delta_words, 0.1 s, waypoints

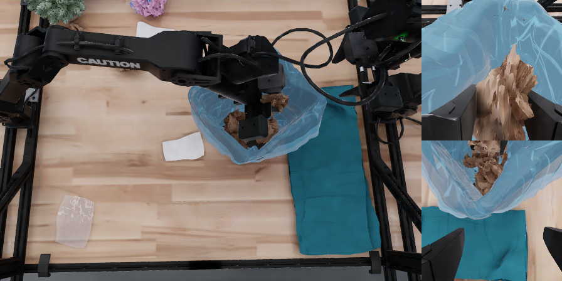R 248 599 273, -43 90 -5, -11 0 99, 64. L 134 658 245, 71 70 -2, -3 0 -100, 31. Camera 875, 1 97 24, 100 -1 0

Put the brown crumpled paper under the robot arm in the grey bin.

R up 1 near 1 tipaway 0 close 1 L right 3 down 2 tipaway 0 open 28
